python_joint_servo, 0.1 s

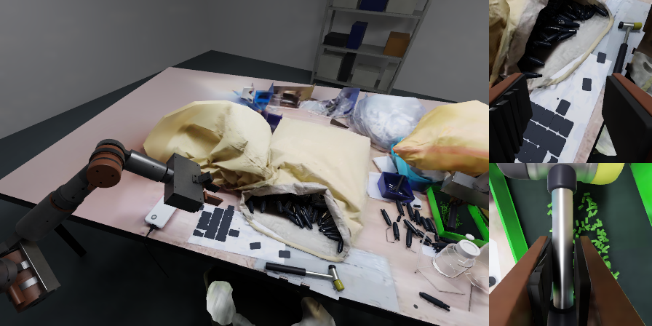R joints -55 19 48 -56 69 58 35, 693 -803 74, 30 -23 -93, -63 -78 -1, 12. L joints -120 -78 131 -114 -44 76 9, 582 69 244, 15 -73 -66, -98 -20 0, 41. Torso joints 465. Base. Camera 152 -2 751, 74 -2 -67, -1 -100 1
right.servo_j([-0.960, 0.331, 0.837, -0.982, 1.212, 1.012, 0.608])
right.gripper.move(0.012)
left.servo_j([-2.087, -1.353, 2.284, -1.998, -0.763, 1.328, 0.154])
left.gripper.move(0.041)
torso.move(0.465)
base.move(0.000, 0.000, 0.000)

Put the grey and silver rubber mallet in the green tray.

right.servo_j([-0.992, 0.323, 0.860, -0.964, 1.210, 1.007, 0.609])
right.gripper.move(0.000)
left.gripper.move(0.040)
base.move(0.000, 0.000, -0.004)
